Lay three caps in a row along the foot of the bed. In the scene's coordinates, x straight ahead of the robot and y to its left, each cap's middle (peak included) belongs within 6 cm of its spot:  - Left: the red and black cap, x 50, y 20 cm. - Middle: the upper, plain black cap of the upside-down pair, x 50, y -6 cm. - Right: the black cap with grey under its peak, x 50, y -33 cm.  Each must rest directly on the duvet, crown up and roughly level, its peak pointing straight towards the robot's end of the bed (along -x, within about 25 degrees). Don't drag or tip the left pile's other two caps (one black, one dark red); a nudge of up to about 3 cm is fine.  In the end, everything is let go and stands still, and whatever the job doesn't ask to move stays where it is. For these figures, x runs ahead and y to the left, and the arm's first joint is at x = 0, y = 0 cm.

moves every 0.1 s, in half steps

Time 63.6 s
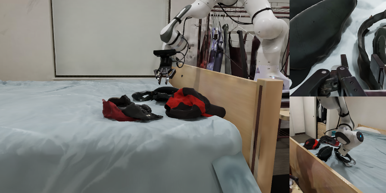C512 R528557606481573434405505532036e621426624

R472512487494490533500
R481508493493496520500
R486504493495500514500
R488498495496502507500
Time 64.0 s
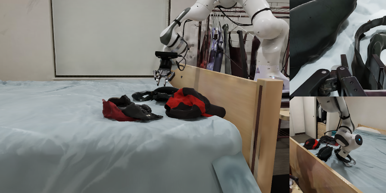C512 R526559605478570432404495527036e621428627

R491496496495504505500
R493494496495504503500
R493494498495504503500
R495496497
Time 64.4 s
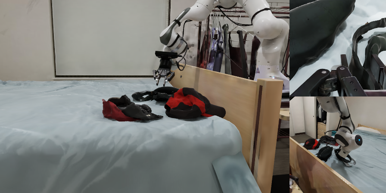C512 R525558605476569432404494527036e621428627

hold
hold
hold
hold
